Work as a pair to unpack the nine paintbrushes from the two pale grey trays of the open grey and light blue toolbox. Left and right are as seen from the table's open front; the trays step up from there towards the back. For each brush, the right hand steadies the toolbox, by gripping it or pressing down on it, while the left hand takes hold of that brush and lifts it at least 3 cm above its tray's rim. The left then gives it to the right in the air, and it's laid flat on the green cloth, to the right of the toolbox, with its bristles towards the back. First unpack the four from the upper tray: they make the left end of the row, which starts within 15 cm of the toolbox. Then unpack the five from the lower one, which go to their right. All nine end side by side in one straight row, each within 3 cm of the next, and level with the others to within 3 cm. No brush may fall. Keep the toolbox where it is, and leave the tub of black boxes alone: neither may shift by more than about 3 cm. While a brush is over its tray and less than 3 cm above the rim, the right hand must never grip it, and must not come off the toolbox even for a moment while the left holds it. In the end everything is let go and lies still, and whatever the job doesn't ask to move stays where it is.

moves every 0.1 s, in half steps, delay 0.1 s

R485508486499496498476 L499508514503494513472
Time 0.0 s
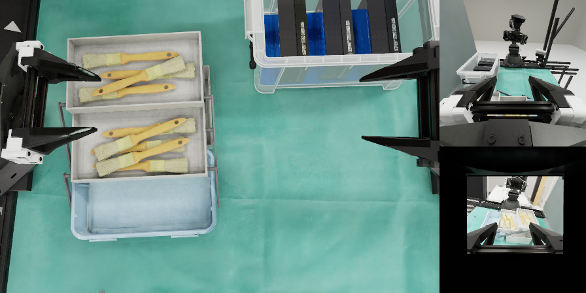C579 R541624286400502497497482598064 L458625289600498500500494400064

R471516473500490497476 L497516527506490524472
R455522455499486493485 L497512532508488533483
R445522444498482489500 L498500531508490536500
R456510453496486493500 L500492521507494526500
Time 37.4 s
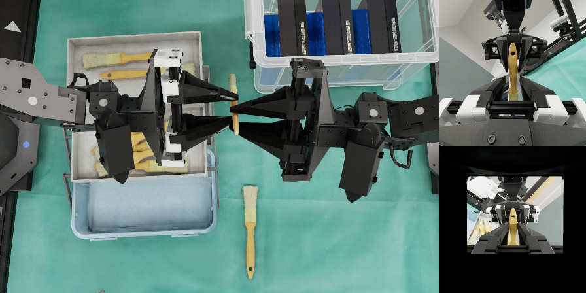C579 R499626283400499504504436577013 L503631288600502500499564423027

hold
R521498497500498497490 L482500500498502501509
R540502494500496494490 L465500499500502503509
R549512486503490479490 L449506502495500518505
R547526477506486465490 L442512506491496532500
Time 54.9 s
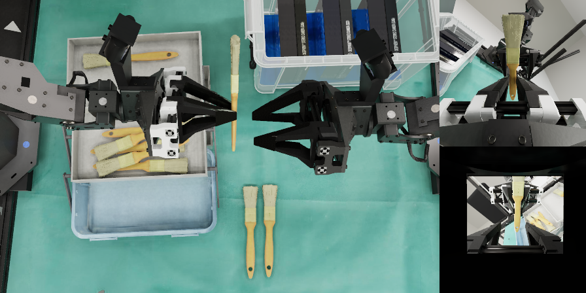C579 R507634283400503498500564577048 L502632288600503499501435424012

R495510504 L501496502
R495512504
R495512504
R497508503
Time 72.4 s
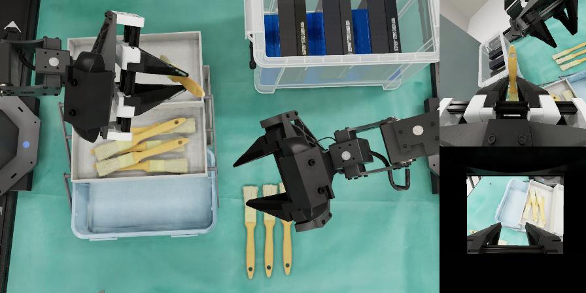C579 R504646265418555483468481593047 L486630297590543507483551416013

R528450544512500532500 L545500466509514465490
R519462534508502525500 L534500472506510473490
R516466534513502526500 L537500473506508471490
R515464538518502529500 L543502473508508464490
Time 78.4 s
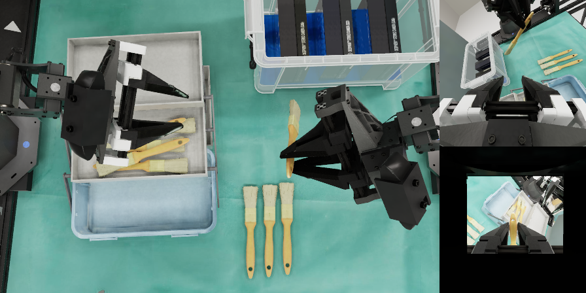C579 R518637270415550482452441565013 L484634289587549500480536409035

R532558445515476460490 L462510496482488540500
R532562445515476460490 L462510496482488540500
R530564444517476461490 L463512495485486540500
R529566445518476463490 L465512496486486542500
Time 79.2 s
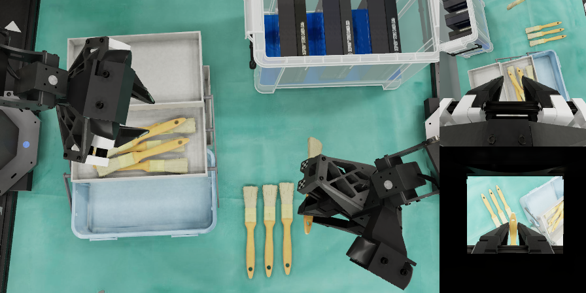C579 R527655253447581476418459539013 L472638288558581500483511402035

R518548466514482477490 L479514497494490527500
R518558466516482473490 L473518497494486532500
R516548473514486477490 L480514496494488527500
R519550470516484475490 L479514497495488528500
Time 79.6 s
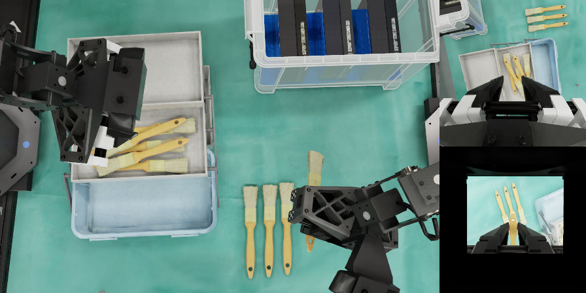C579 R530664247462590479409468527013 L467641287543590499490504401035

R518560469519484473490 L475516496495486531500
R516550475516486478490 L479514497496488525500
R516552475517486477490 L479516497497488527500
R516562478520484472490 L473520497497486532500
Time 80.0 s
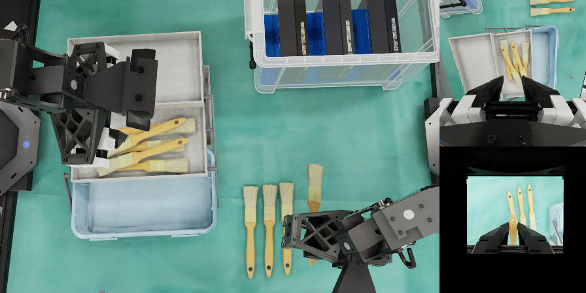C579 R532672241477596485404479517013 L463643287528596500497500400035

R514550482517488477490 L479516497498488525500
R512556484517488477490 L475520496499492523500
R511560485519488476490 L472522495500492521500
R512558489517488477490 L473524497500494518500
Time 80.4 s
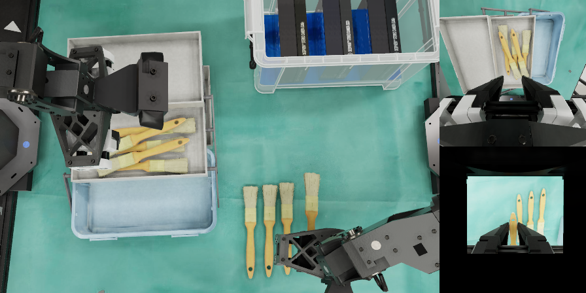C579 R533684238493600495401494508013 L458647286512599500505499400035

R512548492512492487490 L482518497501496513500
R509542498506494492490 L489514499501498507500
R506536498505496496490 L492512499502500506500
R504530499 L492512499
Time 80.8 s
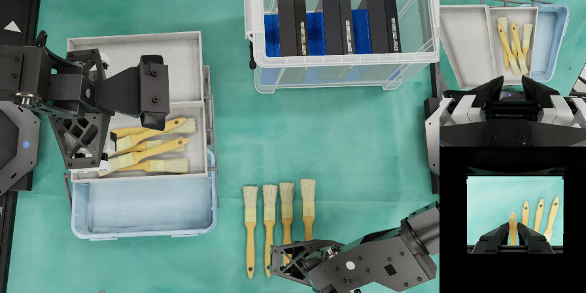C579 R534692236499600500400499504013 L457647286509600500506499400035

R504524499 L493512501
R506514500503498497490 L493510501
R507512505 L496508501
R507514505 L496506501
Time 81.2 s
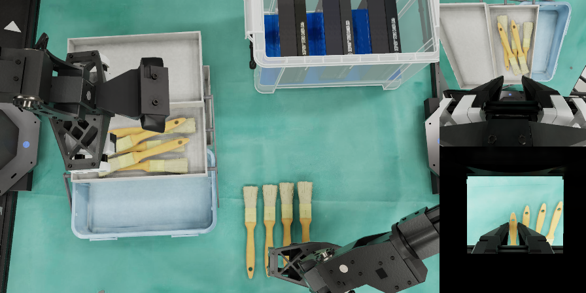C579 R534696236500600501400500503013 L456648286508600500506500400035

R507514505 L497504500
R507516505
R507514505
R508510506
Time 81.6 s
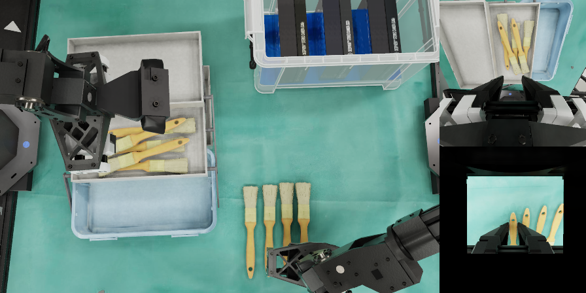C579 R533698235499600500400499503013 L456649286507600501506500400035

R511506506
R511502506
R511502506
R511502506
R511502506
R511502506
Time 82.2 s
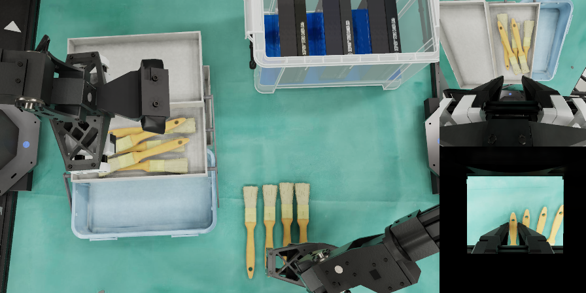C579 R534699235500600501400500503013 L456649286507600501506500400035

R507500505
R504498502
hold
hold
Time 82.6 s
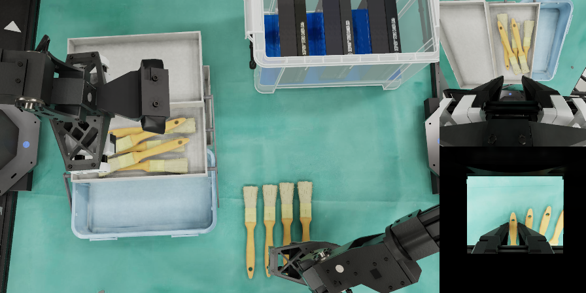C579 R535699236501600502400501503013 L456649286507600501506500400035

R497496500
R497496500
R497496500
R497496500
R497496500
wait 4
R500500500500502500516
R500500500500502500516
R500500500500500500513
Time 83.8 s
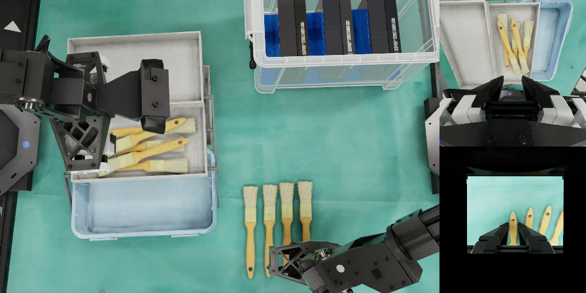C579 R535699236501600502400501503020 L456649286507600501506500400035

hold
hold
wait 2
R494482500 L503510495498498501493
R490464501498502501500 L502518487498498501493
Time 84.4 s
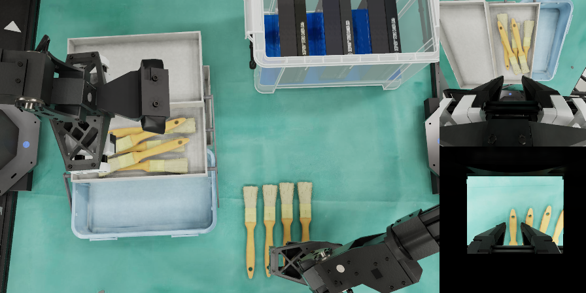C579 R535699236501600502400501503027 L456649286507600501506500400034

R484440500497514505500 L505528482498492504500
R480428502497524508500 L504532478498488504500
R471426507496534511513 L504538480497482505500
R465428509495540512513 L504542480498478507500
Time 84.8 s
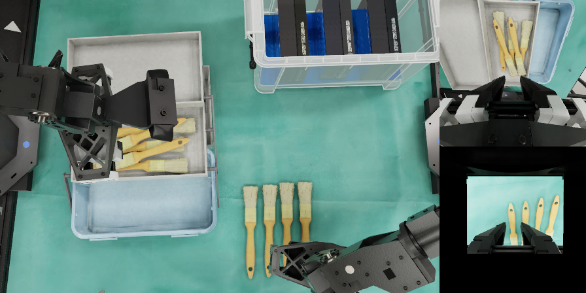C579 R534689236498600501401498512030 L456654283505600500512500401029

R458432513493544514508 L504540483498476507500
R454434514493544514500 L502538485498476507500
R447440515493544514500 L502540487500478506500
R444444515492544512500 L501542492500480506500
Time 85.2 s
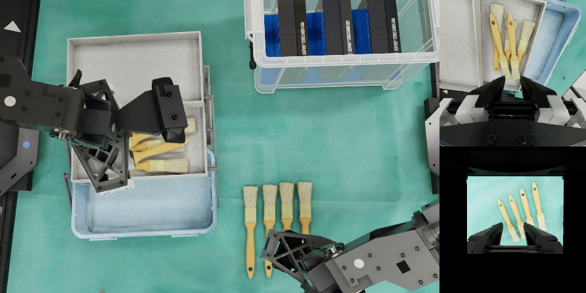C579 R528678238491600499408492537040 L457661280501600500526500403029

R441450518492544512500 L500544494500488503500
R438450517492544512500 L500544497
R435456517491544514500 L500540500
R432462517492542512500 L500538500
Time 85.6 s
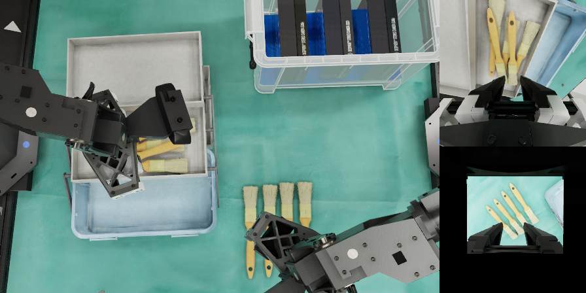C579 R518669240482598498424488564040 L457669279499600500532500405029

R431474518492544512500 L500532500
R431484518491544511500 L500528500
R429494520491542511500 L500526500
R427498517489542512500 L500522500
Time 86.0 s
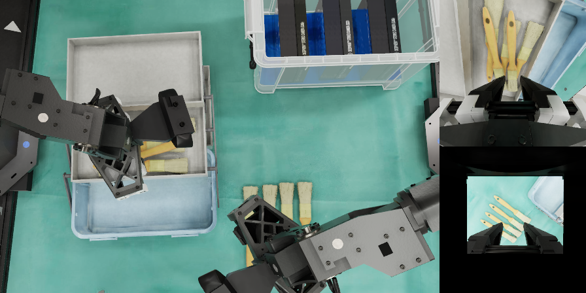C579 R509664243476597498442487580040 L457674279499600500533500405029

R427508517489542512500 L497514500
R427514517488542513500 L497506500
R427524514486542512500
R425534515485542513500
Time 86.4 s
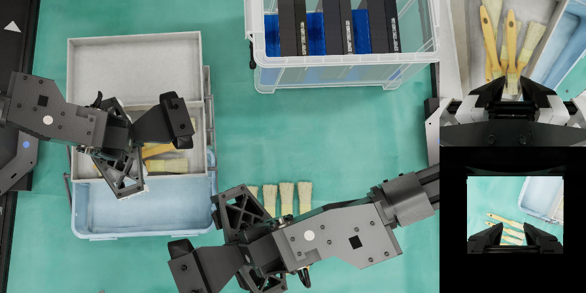C579 R498665245468595498465490593040 L457676279499600500533500405029

R430548514485540513500
R436556512485536513500
R451546505489524509500
R461542505494512505500
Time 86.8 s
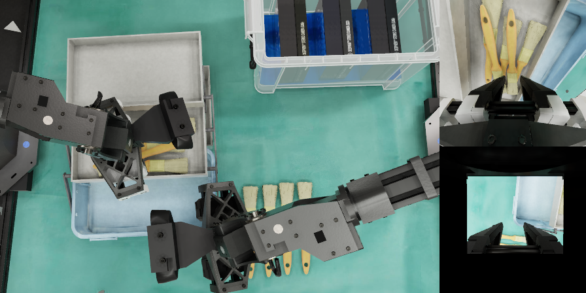C579 R488673246462592498488498599040 L456676279499600500533500406029

R469540504497506505500
R471540504498506504500
R476536506
R480526504
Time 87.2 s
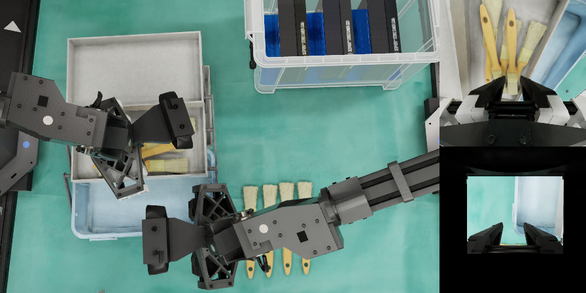C579 R484680246460592498493499600040 L456676279499600500533500406029

R484520506
R487518506
R488520505
R491524505
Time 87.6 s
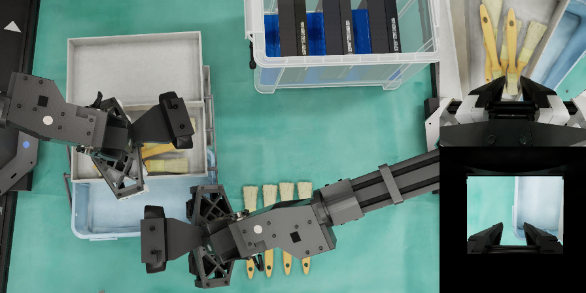C579 R483682246459591497493500600040 L456676279499600500533500406029

R492526507
R495524507
R497520508
R497518508
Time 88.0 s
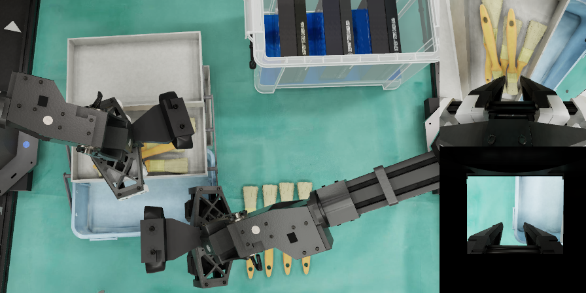C579 R482684246458591497493500600040 L456676279499600500533500406029

R497514508
R498512507
R497510508
R497510508
R498510507
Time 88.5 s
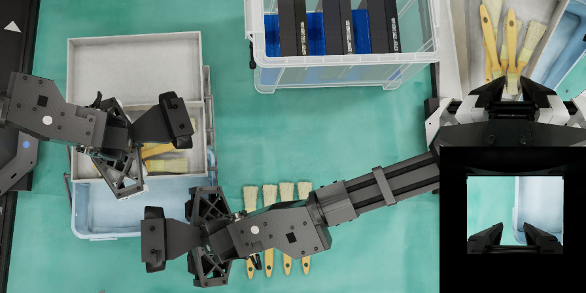C579 R482685246459591498493500600040 L456676279499600500533500406029

R498506504
hold
hold
hold
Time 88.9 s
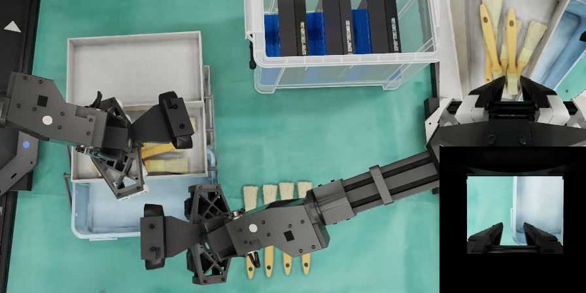C579 R482686247459591498494499600040 L456676279499600500533500406029

hold
R500500500499500498468 L503512500
R500500500499500498468 L504524502500498500500
R500500500500500500479 L504528502
L501526502
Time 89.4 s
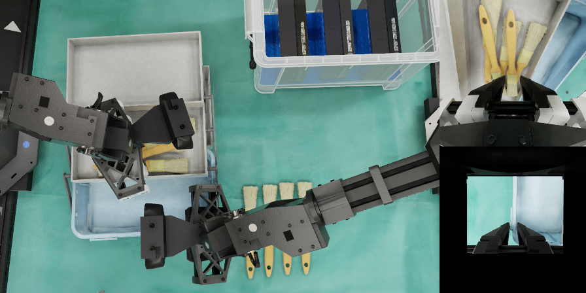C579 R482686247459591498494500600011 L457678279499600500533500406029

L500518503
L500510500
L500508500500500503477
L500506500500500503477
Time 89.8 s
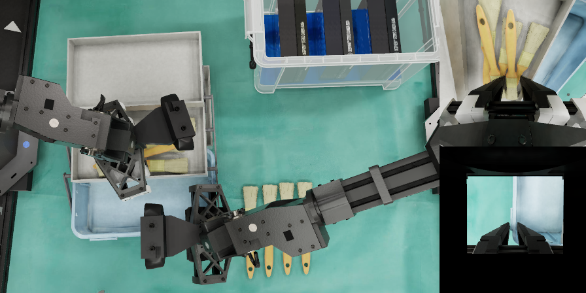C579 R482686247459591498494500600011 L457680279500600500533500406020

L500506503500498503487
L500506500500500503487
L500506500500500503487
L500484503
L500460503
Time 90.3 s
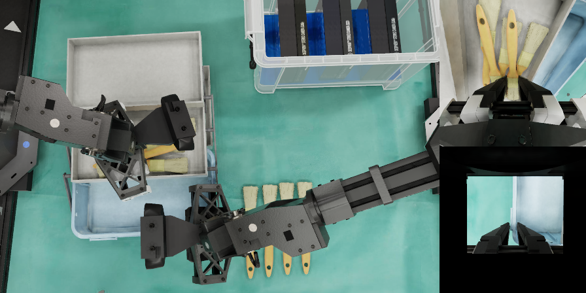C579 R482686247459591498494500600011 L457680279499600500533500406020

L504432502499502496490
L513412502499504487490
L515406502500506484490
L520404504499514474490
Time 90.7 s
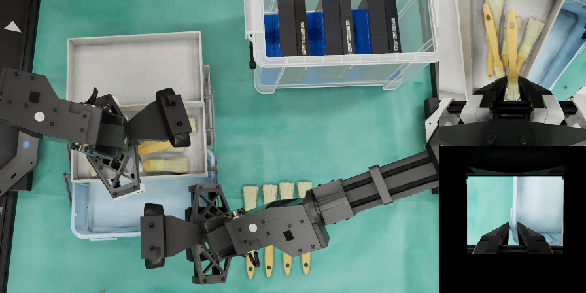C579 R482686247459591498494500600011 L456669279500600500532500405020

L522404504498520467490
L520426504499516472490
L524430506499516469490
L528426507501520462490
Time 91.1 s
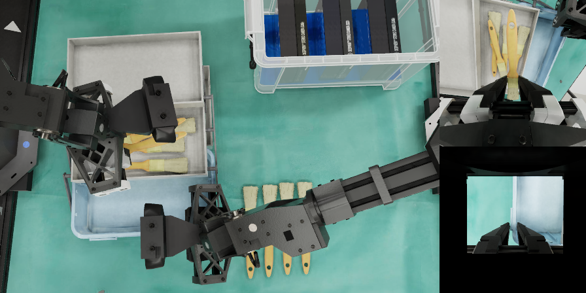C579 R482686247459591498494500600011 L458657280514599498521495402020

R500500500500500500530 L535420509503524455490
R500500500500500500530 L538420509504522454490
R513476502498496501521 L540428510506522455490
R524452506497494505500 L540434510509522455490
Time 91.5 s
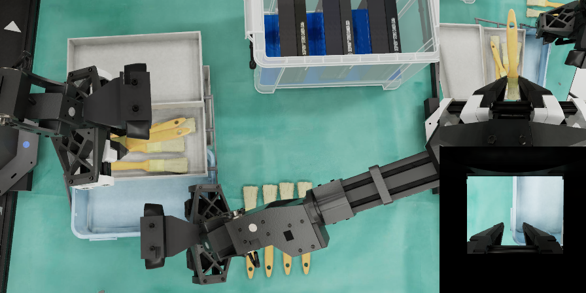C579 R482687247460591498493499600039 L463646281537593496505494400020

R532424512493486517500 L540446512510520457490
R536412514491480526500 L536454511511518461490
R528428513491482524500 L529470509509512471490
R530432516493484525508 L529472509509512471490
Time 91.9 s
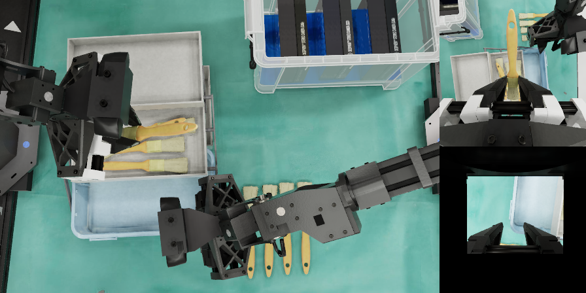C579 R487676249452587491484501599040 L469639282555584496494499400020

R534432521494484527508 L532474509512512468490
R531438520494486527505 L529476509510510472490
R531436523495488528500 L529478509512510471490
R535436528498490528500 L532480509513512470490
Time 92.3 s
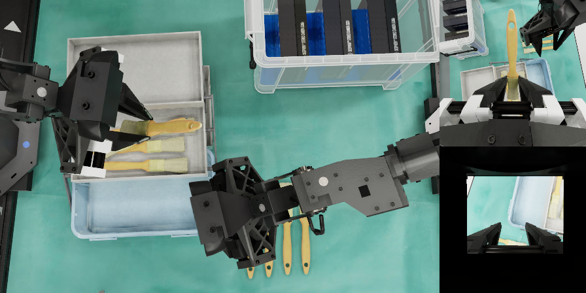C579 R492666252440579483473500596047 L473636283567574496488506401020

R532438525498492528500 L531480510513510472490
R532438528500492530500 L533480511513510470490
R535438531502492533500 L533482511515510468490
R531444529503496527500 L532484509513508472490
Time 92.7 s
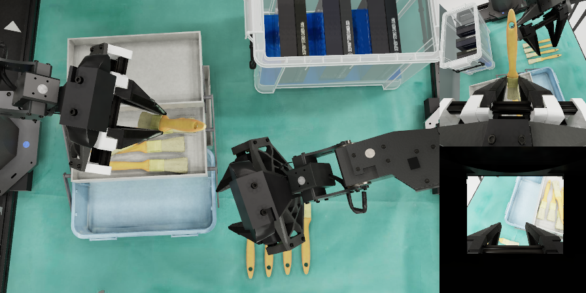C579 R499653258427565479466492594047 L479633285579561496482518403020

R531444532504498529500 L533486511515506471490
R532444533507498532500 L538490509518508469490
R526454530505500527500 L534492508516506473490
R523452533507502529500 L535492509517506471490
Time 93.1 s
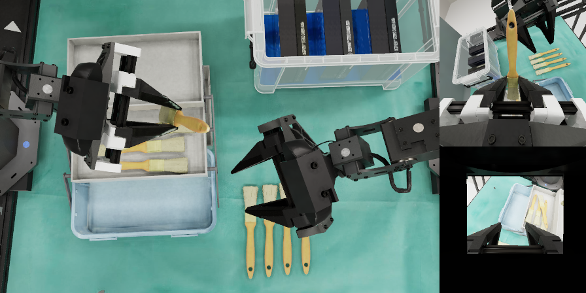C579 R503643262417552479466483592047 L484632286587549497481529406020

R526450536512502532500 L540492510519506467490
R519462528511502525500 L532494509516504475490
R518464529513504526500 L533494511516504473490
R516462534518506529500 L539496508522504467490
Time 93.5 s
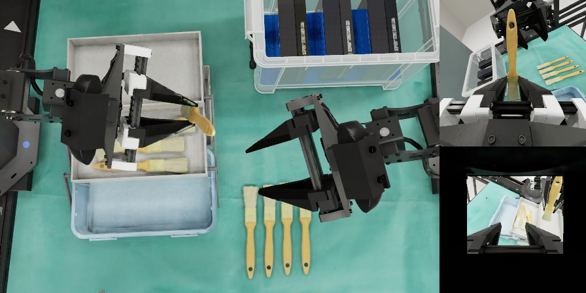C579 R508633268408536483471469591047 L490631287594533498484541410020

R513454539522510534500 L545496509527504461490
R509460537521512532500 L545494509525502462490
R503482524510510520500 L529494506514500474490
R497490518510510515500 L528494507513500478490
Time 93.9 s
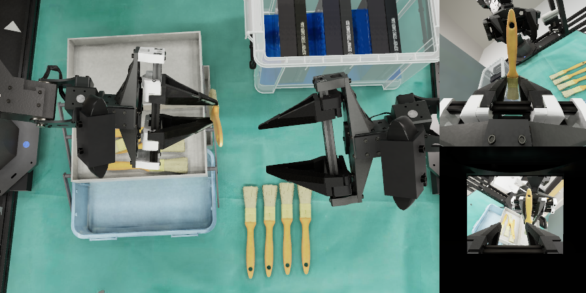C579 R510624274402519491482453586047 L496631287599515498490556418020

R493494514513510512500 L531494505511500479490
R494496511512510514500 L532496506513498481490
R494500505509508511500 L528490507510498484490
R489508499508506506500 L518486505505498488490
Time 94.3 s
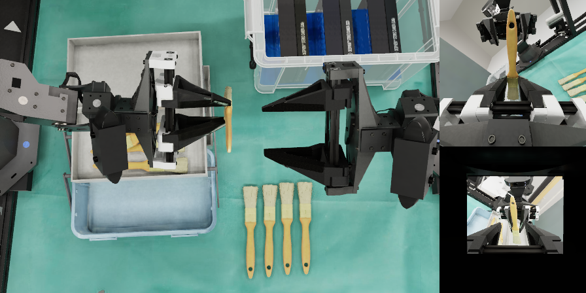C579 R509620278400509498494444583047 L501633288600506499495563422020

R483514496508506503500 L512480505501500492490
R480516496510506502500 L510478505499500493490
R479512494510506505500 L507482505
R478508496510506505500 L507484505
